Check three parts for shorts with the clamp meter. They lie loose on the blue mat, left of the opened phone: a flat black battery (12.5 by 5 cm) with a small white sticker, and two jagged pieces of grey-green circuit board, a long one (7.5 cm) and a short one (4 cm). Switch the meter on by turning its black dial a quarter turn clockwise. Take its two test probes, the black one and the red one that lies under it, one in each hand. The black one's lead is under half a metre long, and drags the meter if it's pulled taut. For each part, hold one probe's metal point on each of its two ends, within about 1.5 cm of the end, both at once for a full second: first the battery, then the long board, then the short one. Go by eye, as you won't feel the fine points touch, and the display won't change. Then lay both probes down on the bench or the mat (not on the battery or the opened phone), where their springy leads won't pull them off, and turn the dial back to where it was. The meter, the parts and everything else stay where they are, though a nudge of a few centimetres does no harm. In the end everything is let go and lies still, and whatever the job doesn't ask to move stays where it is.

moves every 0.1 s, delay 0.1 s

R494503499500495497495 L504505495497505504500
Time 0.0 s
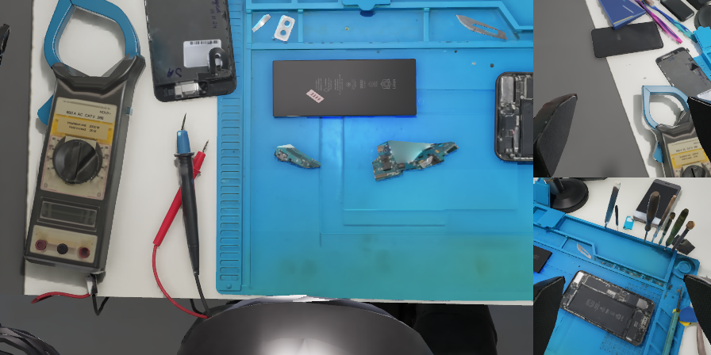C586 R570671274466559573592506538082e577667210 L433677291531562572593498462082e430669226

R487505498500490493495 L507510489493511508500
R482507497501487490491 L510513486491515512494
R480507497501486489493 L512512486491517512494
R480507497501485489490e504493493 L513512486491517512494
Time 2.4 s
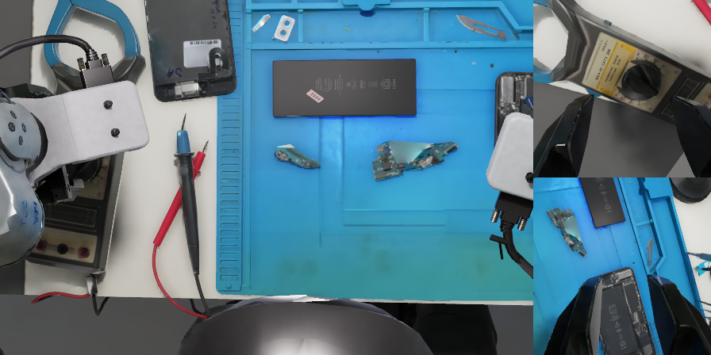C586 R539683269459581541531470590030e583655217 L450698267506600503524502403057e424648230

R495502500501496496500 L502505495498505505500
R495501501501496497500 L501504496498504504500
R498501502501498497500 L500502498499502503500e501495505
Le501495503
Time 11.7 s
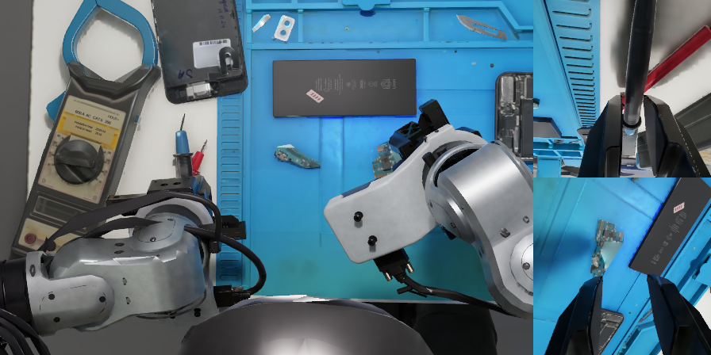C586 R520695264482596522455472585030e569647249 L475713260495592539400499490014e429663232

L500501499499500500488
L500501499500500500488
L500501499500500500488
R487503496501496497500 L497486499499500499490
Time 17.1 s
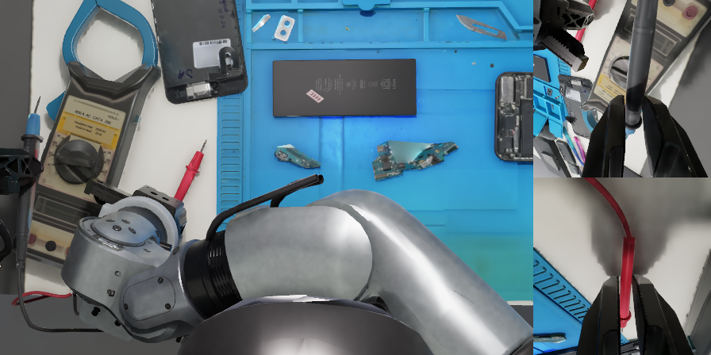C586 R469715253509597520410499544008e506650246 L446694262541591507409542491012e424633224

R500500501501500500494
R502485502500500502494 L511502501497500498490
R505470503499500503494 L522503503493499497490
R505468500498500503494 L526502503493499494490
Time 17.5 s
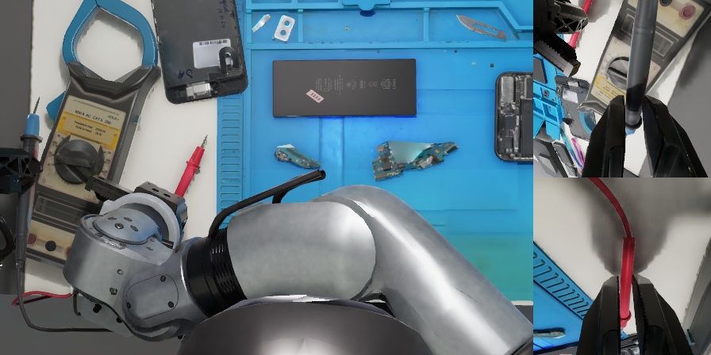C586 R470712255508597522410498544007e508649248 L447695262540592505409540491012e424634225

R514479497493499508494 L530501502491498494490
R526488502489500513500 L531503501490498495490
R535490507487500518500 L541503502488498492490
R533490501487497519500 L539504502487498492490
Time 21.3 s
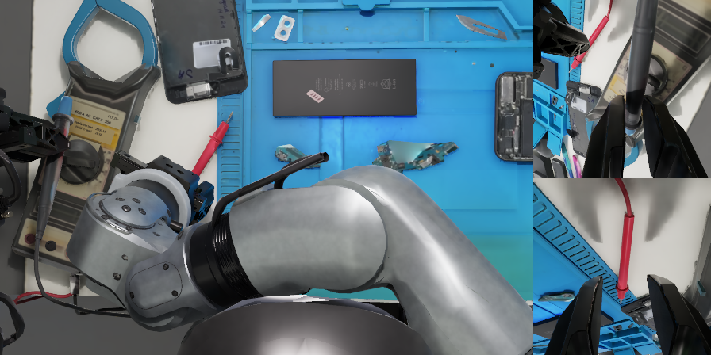C586 R474708260514595527414498550030e507644249 L451697267551586490414549486012e427640239

R501501501 L500499501
hold
hold
hold
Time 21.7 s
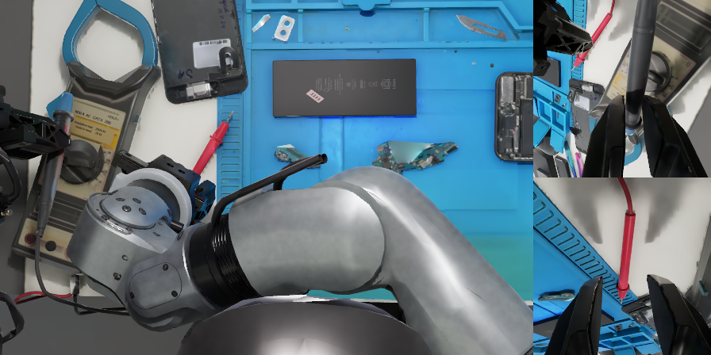C586 R474708261514595528414498550030e507645249 L451696267551585491415550486012e427640239

hold
R500506501500502500495
R499510502500503500495
R499511503500503500500
R499507503
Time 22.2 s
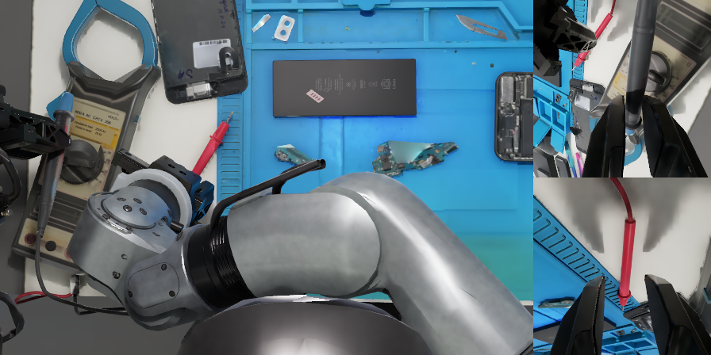C586 R474711261515595527415498552026e507646248 L451696267552585491415550486012e427640239

R500506502
R500506501
R500506500
R500505501 Le501493502
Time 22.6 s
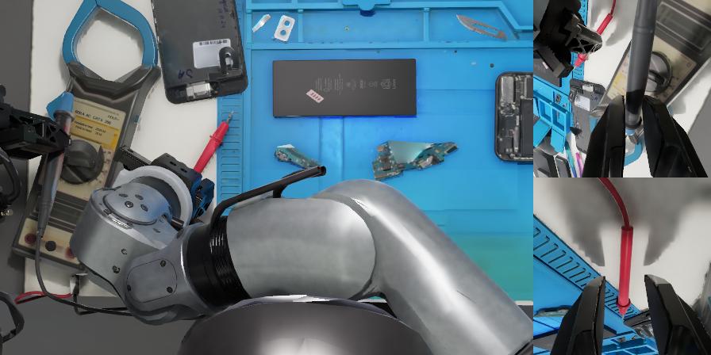C586 R474713261515595527416498554026e506648247 L451696267552585491415550486012e427640239

R500505501 Le502493502
R500504501501500500495 L499502498
R500504501501500500495 L499504495
R500502501
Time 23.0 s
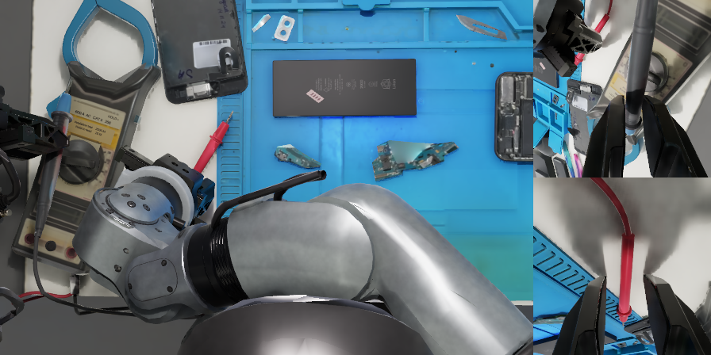C586 R474715261515595527416498554023e506649247 L451697267550586490414549486012e427638239

L502497503
L501498502
hold
hold
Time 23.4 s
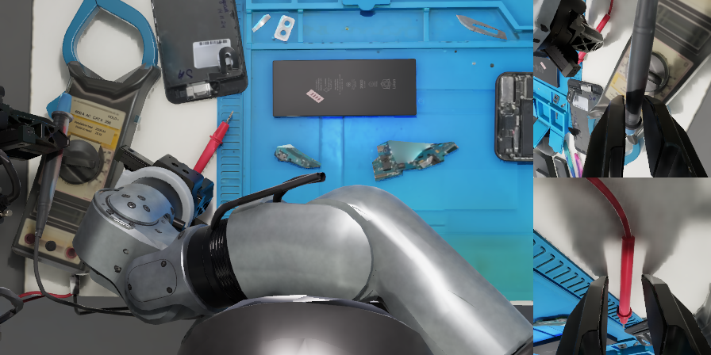C586 R474715261515595527416498554022e506650247 L451696267551586491414550486012e427638239

hold
hold
R500501501500499500495
R500502501500499500495
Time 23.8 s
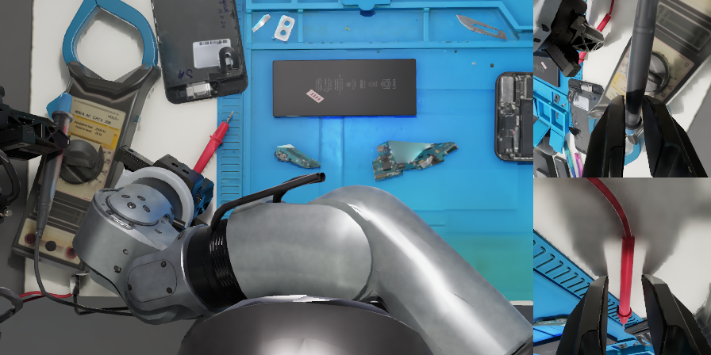C586 R474715261515595527416498554021e506650246 L451696267551585491414550486012e427638239

R499502501501499500480
R499501502501500500482
R499501501500499500492
R499501500500499501494
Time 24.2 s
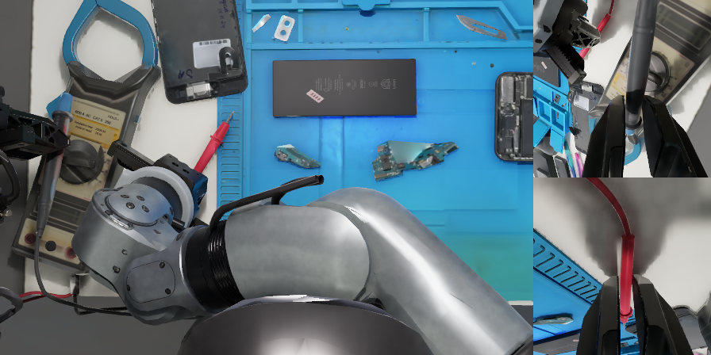C586 R474715261516595528416498555008e506650246 L451696267551585491414550486012e427638239

R499501500500499501494
R499501500500499501494
hold
hold
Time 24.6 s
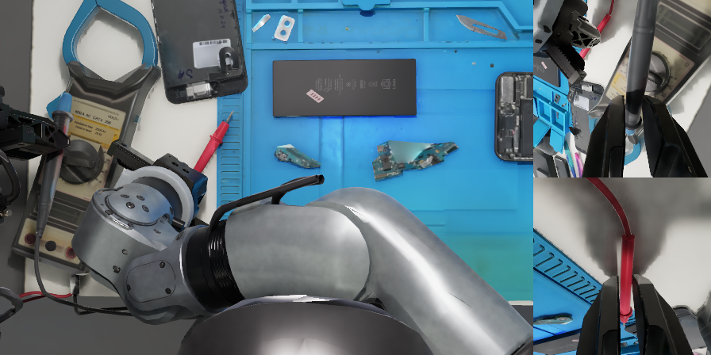C586 R474715261516595528416498554008e506649247 L451696267551585491414550486012e427638239

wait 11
R501484500499499502494 L501487500
R504467501498499503494 L501475500
R514468500494500509494 L511475499497500499490
R522481495490499514494 L519484499494500498490
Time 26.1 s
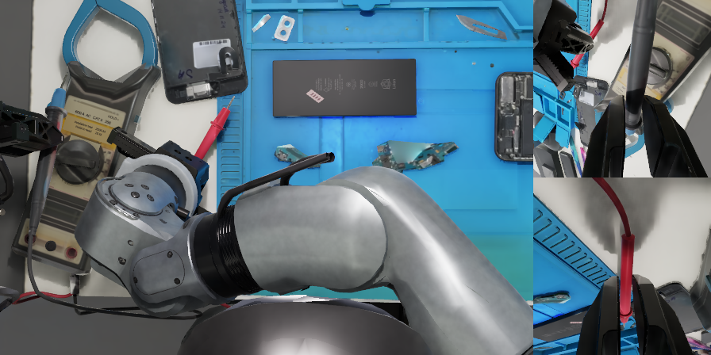C586 R476709264513595529416495554008e510645251 L451691268550586491413549487012e428636239

R527490495489497518494 L530497498492499496490
R525490495489495519494 L535505498491499496490
R523489496489495520494 L538509499490499496490
R522488497490495520494 L540510499490499496490
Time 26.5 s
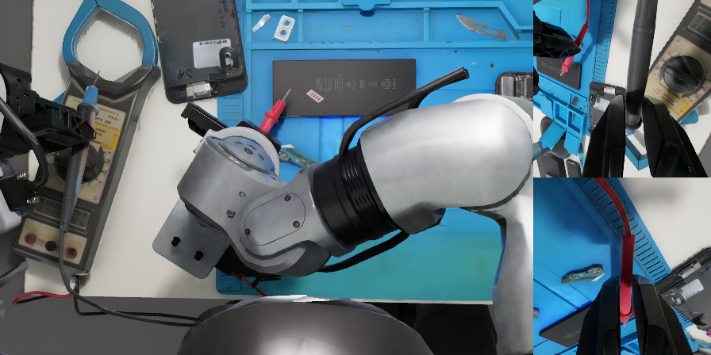C586 R488705265496598517419487557008e530642260 L460690268551585485414549484012e429635242

R520487497491494521494 L538509500490498496490
R520486498491494521494 L538509501490498496490
R520486499491493522494 L539508502491498496490
R520485499491493522494 L538508502491498496490
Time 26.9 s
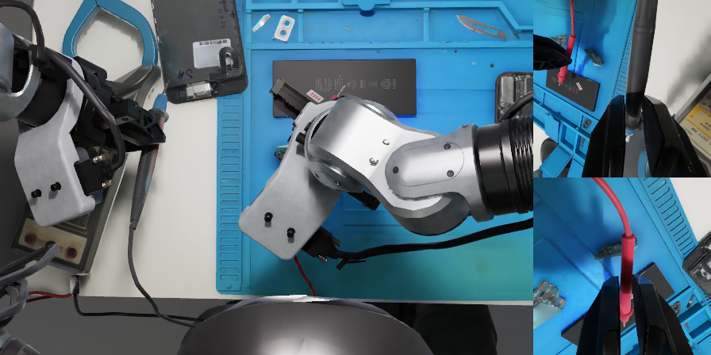C586 R500703266475597506423476560008e553642259 L473694267554581475416549478012e434636248

R520485500491493522494 L537507502492498497490
R517485501492494520494 L535506502492499497490
R510487501495495515494 L525505502494498498490
R508487501495496514494e514503487 L521504503495498498490
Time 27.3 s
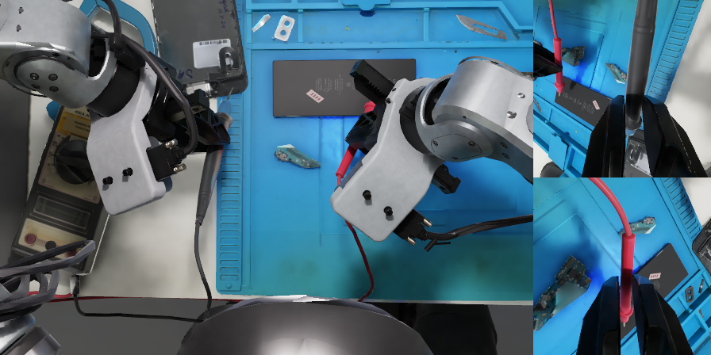C586 R510701267455589495427466559008e569641250 L485697267555577468417549474012e440638254

R508488502496498512494e511504489 L517503503496498498490
R509488503496498512494 L517503502496499498490
R507487504498498510494 L514502502497499498490
R504489503498498508494 L511502502
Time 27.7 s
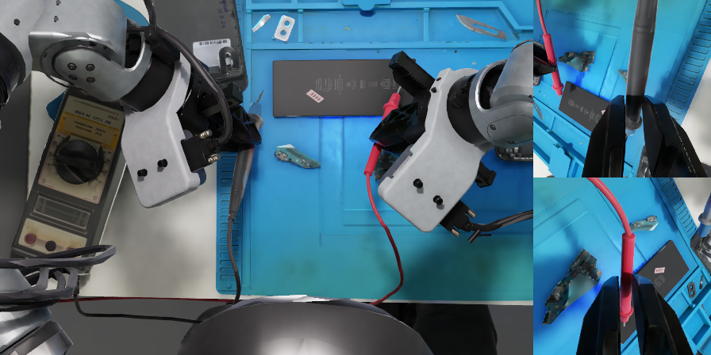C586 R514700267445583489430462560008e572642246 L490699267557574464418549471012e444640257

R503492503499499507494 L508502502
R501495503499500506494 L506503502
R501497503499500506494 L505504502499499499490
R501497503499500505494 L505504502
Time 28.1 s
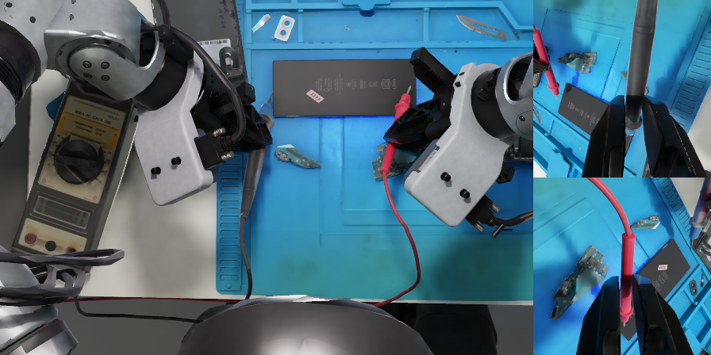C586 R517700267441580486431460560008e573643245 L492700267557574464418548470012e445641258

R500497503499499506494 L505504502
R499496503500500505494 L505501501
R497494503501500504494 L504499501
R496493502 L503499501
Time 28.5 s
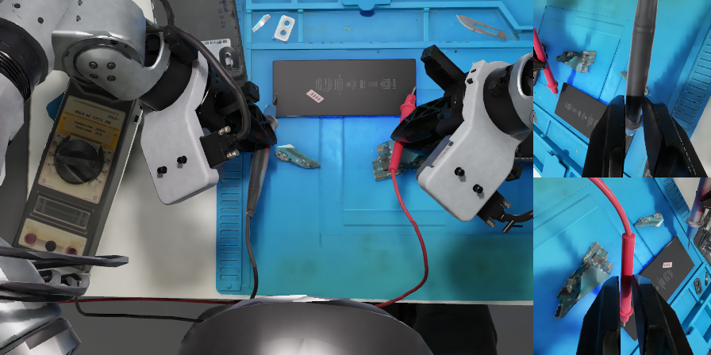C586 R518701267438577485433458561008e573645245 L493702267557573463418548468012e446643259

R497493502 L502499501
R497493502 L502498501
R497494503 L502498501
R497495502 L502499500
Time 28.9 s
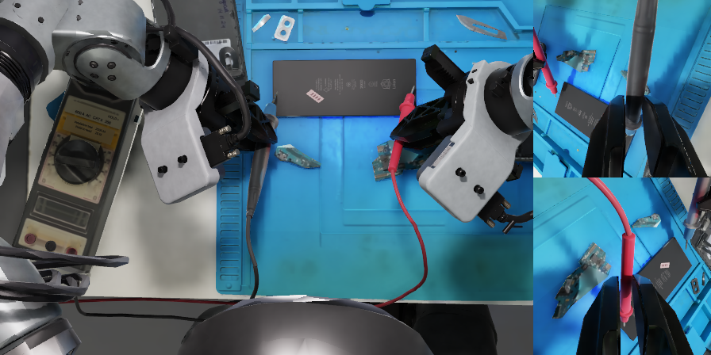C586 R518700268438577485433457561008e573645245 L493702267557573464418548469012e446643259

R498496501 L502499501
R498497501
R499498501
hold
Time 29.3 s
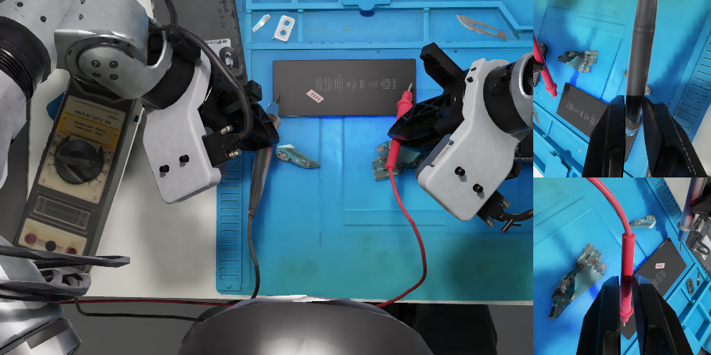C586 R517700268437576486434456561008e573644245 L493702268558573464418549469012e446643259

hold
hold
R500503500 L501501500
R499505499 L501503501
R499508498 L500505501
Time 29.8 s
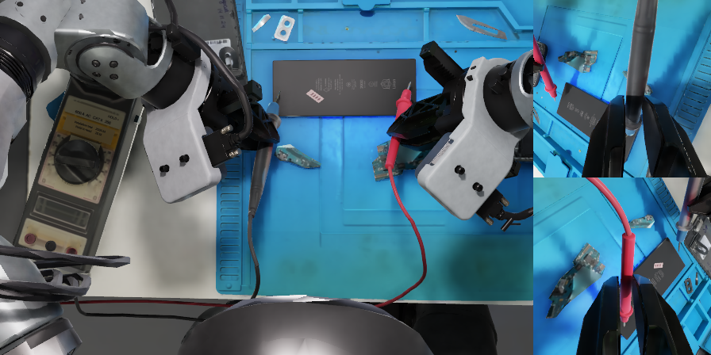C586 R517699268437576486434456561008e573645245 L493702268558573464418549469012e446643259

R500510498 L499507501
R501509498 L499506500
R502507499 L499505500
R502505498 L498503500
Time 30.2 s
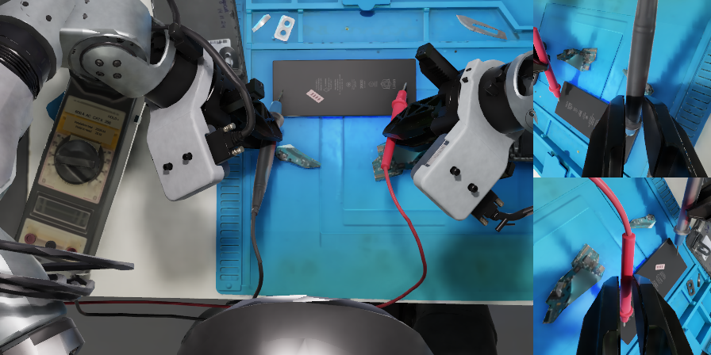C586 R516701268436576486434455561008e573646245 L494703268558573464419549469012e447645259

R502505498 L498503499
R501504497 L498503499
R501504497 L498502499
R501503498 L499502499
